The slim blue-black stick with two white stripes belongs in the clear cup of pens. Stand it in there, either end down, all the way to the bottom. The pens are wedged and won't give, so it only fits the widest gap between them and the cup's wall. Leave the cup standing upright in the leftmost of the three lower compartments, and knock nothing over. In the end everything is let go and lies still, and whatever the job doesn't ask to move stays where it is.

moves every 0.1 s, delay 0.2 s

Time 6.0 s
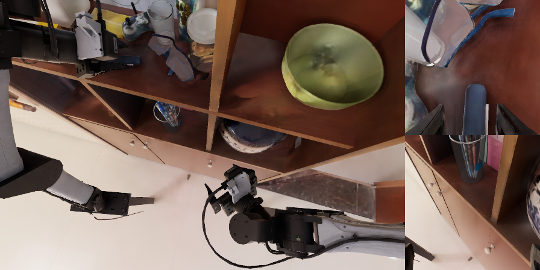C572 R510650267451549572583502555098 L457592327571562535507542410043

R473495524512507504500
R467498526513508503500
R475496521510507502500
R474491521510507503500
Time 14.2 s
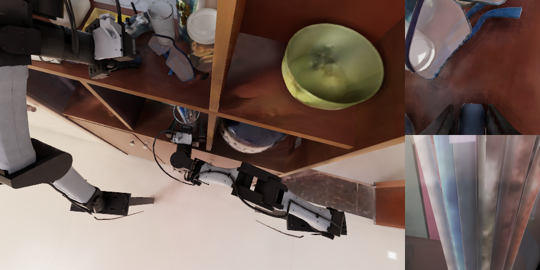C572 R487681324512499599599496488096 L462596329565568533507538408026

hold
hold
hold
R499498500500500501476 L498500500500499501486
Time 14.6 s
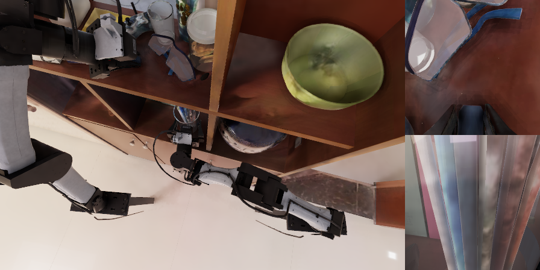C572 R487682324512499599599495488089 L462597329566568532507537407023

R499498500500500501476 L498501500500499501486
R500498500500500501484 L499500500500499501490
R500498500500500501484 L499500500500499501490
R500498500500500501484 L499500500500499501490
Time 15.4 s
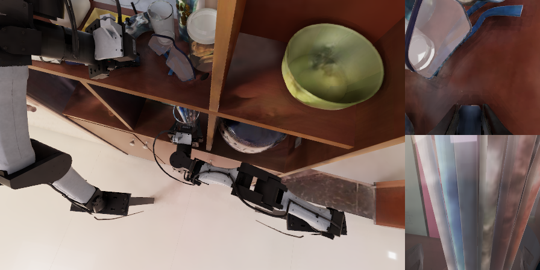C572 R487682324512500599599495488082 L461597329564569533507538408019

hold
hold
hold
hold
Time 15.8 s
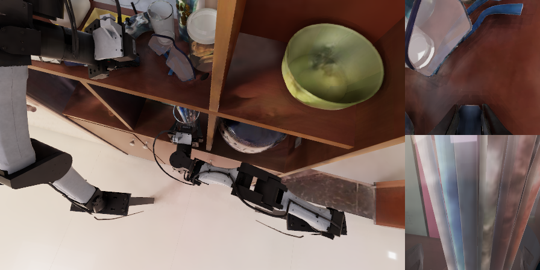C572 R487682324512500599599496488082 L461597329564569533508537408019

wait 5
R498494495500501499490 L502490497501500495490
R496489491 L502481493503500492490
R494483487 L502472490504499488490
R490477481 L500463483505499486490
R486472476501499502490 L498451475506498482490
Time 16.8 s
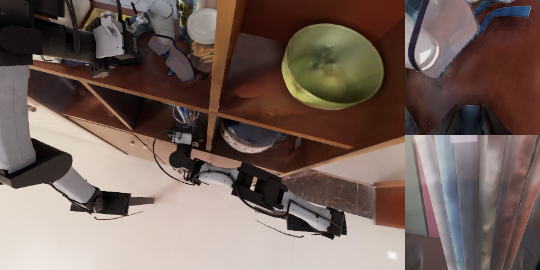C572 R487682324513500599599494487082 L462596330565568535510538408019

R483468473502498504490 L497443471509497479490
R486468479502498505490 L495448471508497481490
R486468479502497505490 L493451466506496480490
R485470478502496505490 L495452466506496479490
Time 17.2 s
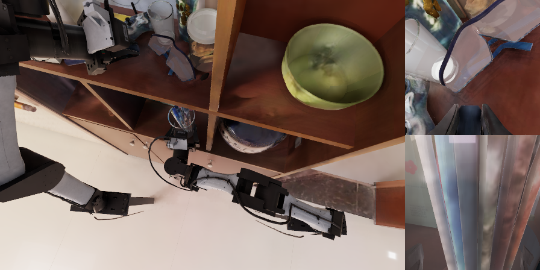C572 R482679317509501600599493491082 L463584327573553543521542412019

R488474481502497504490 L495463470504497483490
R486474478501495504490 L494466465503497482490
R484474475501493504490 L494467463504495480490
R481472472501490505490 L492470456504494478490
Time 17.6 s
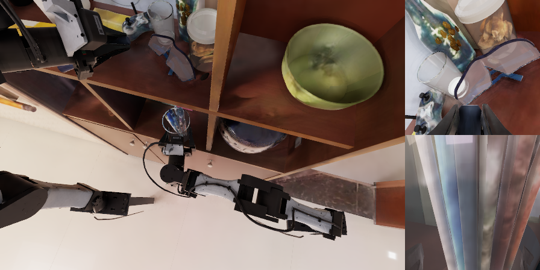C572 R479675312506500600600495495082 L463575322578538550532544416019

R478472470501488505490 L487471452504492477490
R477474470500486504490 L482475453503491477490
R477475471500485504490 L480479457501490477490
R477472474500485505490 L477482463501489477490
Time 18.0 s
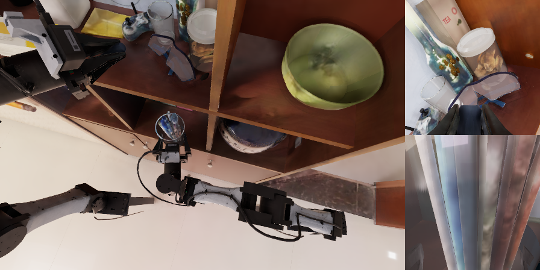C572 R473669303495501600600499505082 L463567308583514554545540420019

R478469476500484505490 L475483467501489476490
R479465478500484505490 L473482472501489475490
R480462480500484505490 L472482475501490475490
R482460482500485505490 L472482481501490475490
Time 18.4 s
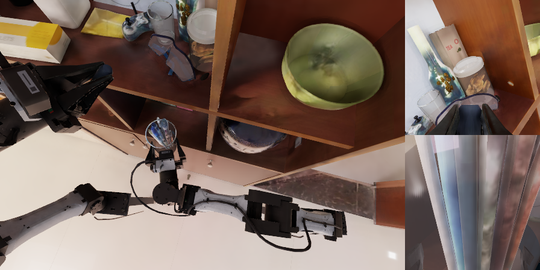C572 R467662296481501598598503519082 L461562294582493557557530423019

R484459483500486506490 L471483484501491474490
R487458484500487506490 L476486487501492475490
R488458485499487506490 L482493490501493476490
R490456486499487506490 L493503492501494480490
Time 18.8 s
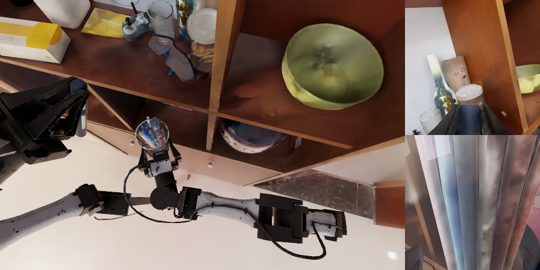C572 R462652293469502595595507531082 L456556285575467558564516425019

R491454486500487507490 L500512493500495485490
R493464488500490506490 L504519495501495491490
R495476490501493504490 L503518497503495495490
R496487492501495502490 L502515498504495497490
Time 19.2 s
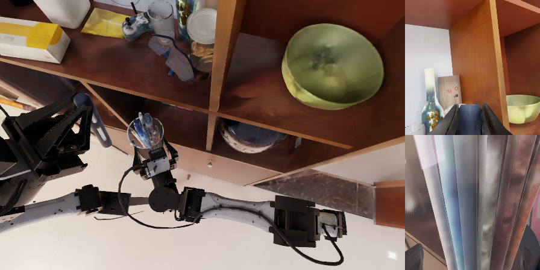C572 R460643291461502592591512539082 L460558281569453555565504424019

R497491493501497501490 L500509499504496499490
R498491493 L499507498504496499490
R499492493 L497504498504497498490
R499492494 L496504497504497498490
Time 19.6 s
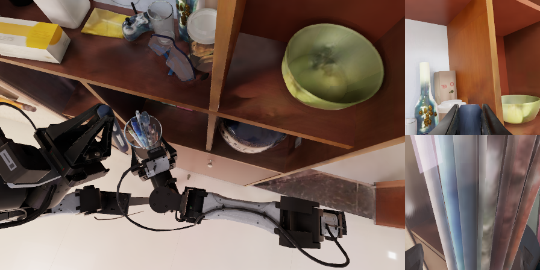C572 R460641290458502591590513542082 L464564280566450556566503425019

R500492496 L496504498504497499490
R501494499 L496504498504497499490
R501497500 L496503498504497499490
L496502498503497499490
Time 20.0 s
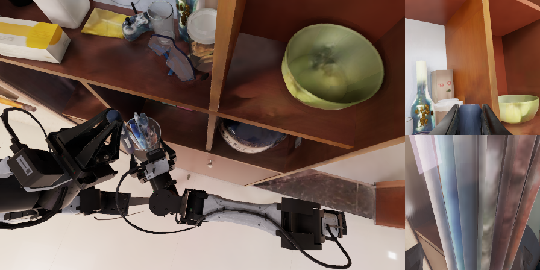C572 R459638289456501590589515543082 L466567279566448555566503425019

R500502500 L494500498503497499490
L491498499503497499490
L489496500503497498490
L489495500503498498490
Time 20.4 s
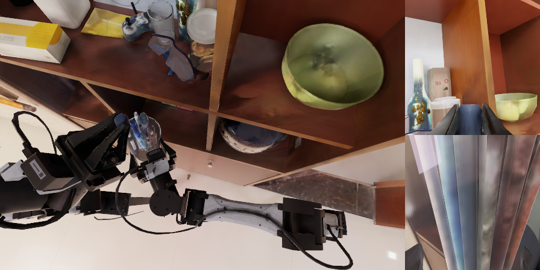C572 R459638289456501590589514543082 L468568278566448555566504425019

L489495500503498498490
L489495500503498498490
L491496499502498498490
L494497499
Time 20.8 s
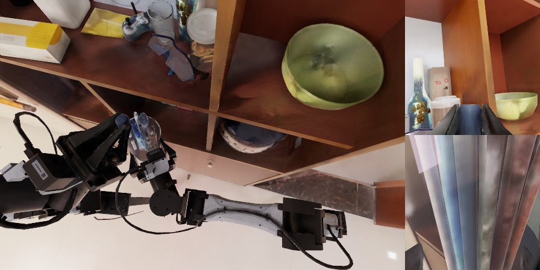C572 R459638289456501590589514543082 L468569278566448555566505425019

L495497500
L497498501
hold
hold
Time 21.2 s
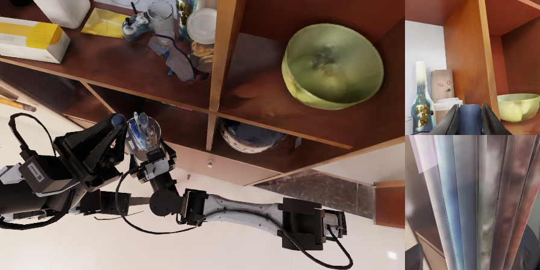C572 R459638289456500590589514543082 L466568278565447554567506426019

hold
L498499505500501498490
L497499508501501497490
L497501511501501496490
L499502511501502497490
L500505509501503498490
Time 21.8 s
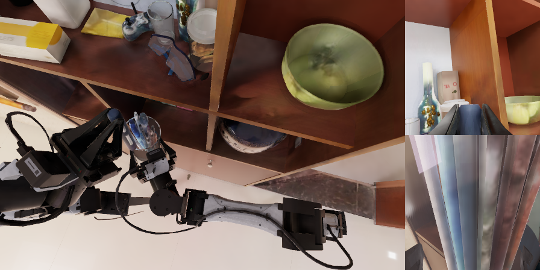C572 R459638289456500590589514543082 L464568281561445556570504429019

L501506506501503498490
L502509502500504499490
L502511499500504500490
L502512499500503500490
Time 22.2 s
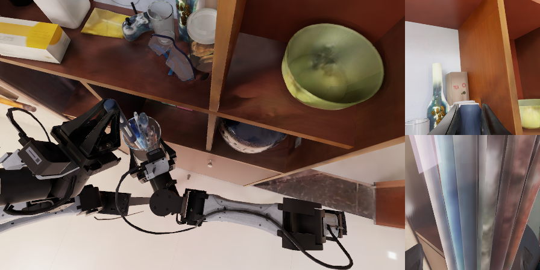C572 R459638289456500590589514543082 L462569285559442557571503430019

L501512498
L500512498
L500512498
L499515498
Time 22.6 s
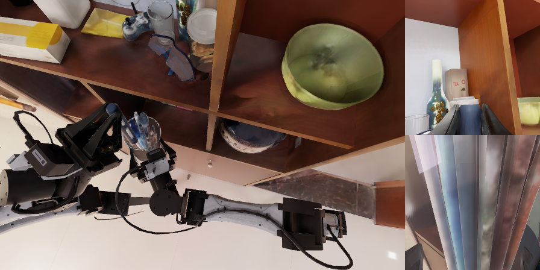C572 R459638289456500590589514543082 L462573284559442556571503429019

L498518497
L498523497
L498524497500502499490
L498526497
